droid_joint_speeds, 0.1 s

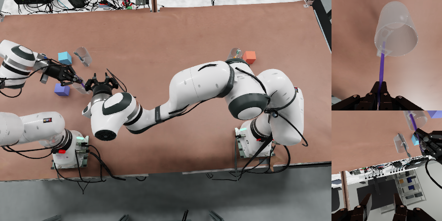R joints 72 41 23 -74 -86 106 -58, 235 263 350, 87 25 -42, -15 96 25, 42. L joints 9 -15 1 -159 -44 120 -40, 315 448 168, -10 -64 -76, 99 -15 0, 6. Camera -206 -13 1103, 32 -1 -95, -6 -100 0

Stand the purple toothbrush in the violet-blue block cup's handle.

[0.00, 0.00, 0.00, 0.00, 0.00, 0.00, 0.00, 0.53, -0.02, 0.21, -0.01, 0.01, -0.12, 0.15, 0.17, 1.00]
